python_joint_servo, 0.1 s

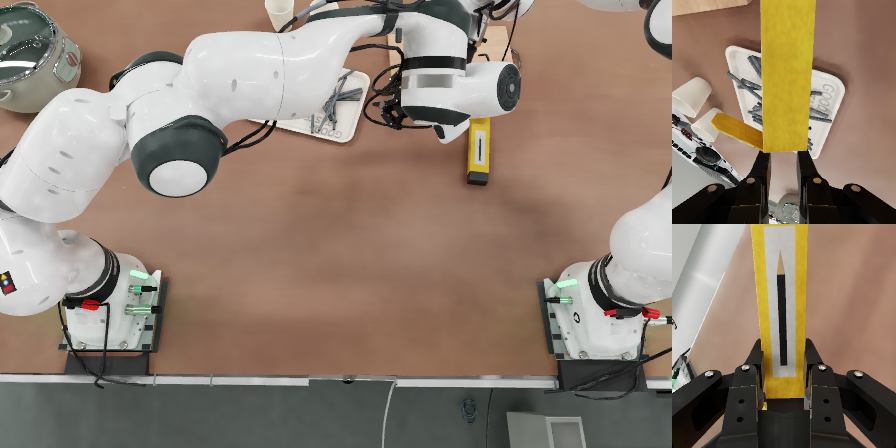R joints -5 49 34 -92 17 91 -86, 387 -187 114, -82 30 -49, 57 44 -70, 30. L joints -63 51 -14 -62 47 87 14, 381 -57 192, 46 49 -74, -88 22 -41, 22. Camera -222 21 1028, 35 2 -94, 2 -100 -1
right.servo_j([-0.089, 0.860, 0.588, -1.614, 0.299, 1.583, -1.493])
right.gripper.move(0.030)
left.servo_j([-1.106, 0.891, -0.249, -1.084, 0.816, 1.510, 0.237])
left.gripper.move(0.022)

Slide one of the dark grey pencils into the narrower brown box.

right.gripper.move(0.000)
left.servo_j([-1.084, 0.770, -0.258, -1.240, 0.821, 1.537, 0.218])
